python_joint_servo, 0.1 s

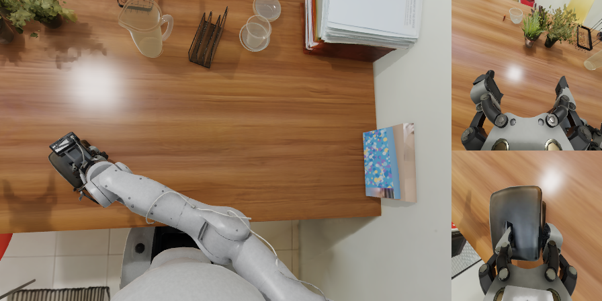R joints -44 -117 16 -45 -43 22 39, 336 338 57, 28 57 -77, 68 -69 -26, 60. L joints 93 24 -43 -106 -36 -4 36, 407 590 239, 89 20 -42, 29 -94 17, 111. Camera 303 16 921, 9 -16 -98, 3 -99 16
right.servo_j([-0.771, -2.050, 0.287, -0.777, -0.742, 0.388, 0.688])
right.gripper.move(0.060)
left.servo_j([1.622, 0.421, -0.752, -1.852, -0.635, -0.065, 0.635])
left.gripper.move(0.111)

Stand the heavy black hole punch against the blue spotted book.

right.servo_j([-0.757, -2.028, 0.288, -0.843, -0.746, 0.423, 0.735])
right.gripper.move(0.020)
left.gripper.move(0.110)
